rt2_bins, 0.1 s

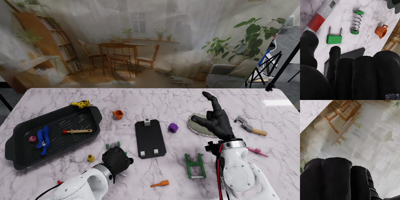R 475 -187 234, 46 89 2, -89 46 -4, 95, tips -60 -90 183, -51 -225 200, -24 -135 99, -2 -129 88, 10 -129 84. L 338 118 67, 11 16 -98, 90 -43 3, 30, tips -17 137 198, -3 169 190, -23 135 90, -9 132 79, 7 126 76. Camera 96 -11 705, 68 0 -73, 0 -100 1

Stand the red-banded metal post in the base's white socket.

0 128 128 128 128 128 128 0 128 128 128 128 128 128 128 128 128 128 128 128 128 128 128 126 127 126 131 128 127 174 128 128 128 128 128 128 128 128 128 128 128 128 128 128 128
